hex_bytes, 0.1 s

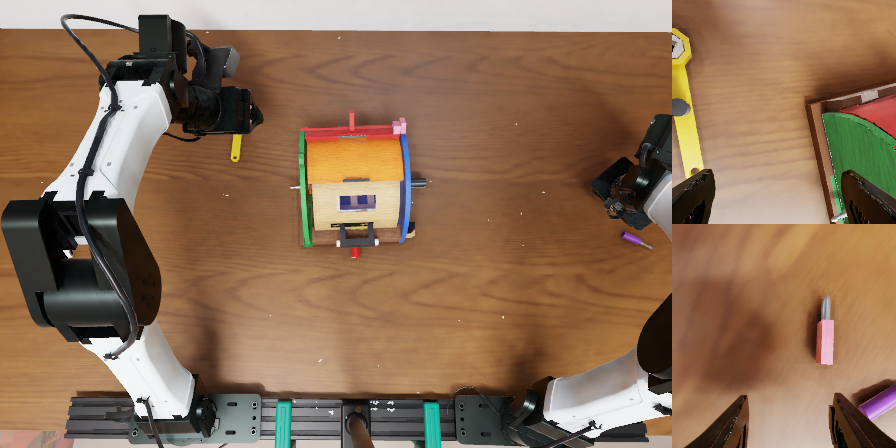R 495 720 295, 43 86 29, 61 -3 -80, 38. L -156 660 410, 42 84 35, 91 -37 -19, 60. Camera 786, 0 95 32, 100 0 0

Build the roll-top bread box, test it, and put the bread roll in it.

80484B82C7F280282694E800800800800800800577
